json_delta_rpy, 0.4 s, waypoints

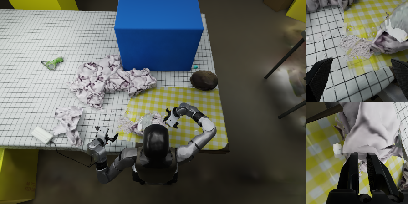R 243 -54 169, -17 59 -79, 53 73 43, 10. L 164 274 188, 74 -34 -58, -39 -92 5, 82. Camera -161 19 1190, 47 1 -88, 2 -100 1

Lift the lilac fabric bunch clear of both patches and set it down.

{"right": {"position": {"x": -2.5, "y": 11.4, "z": 13.6}, "rotation": {"roll": -0.4, "pitch": -0.5, "yaw": 0.7}, "grip": 0.00}, "left": {"position": {"x": 0.0, "y": 0.1, "z": 0.1}}}
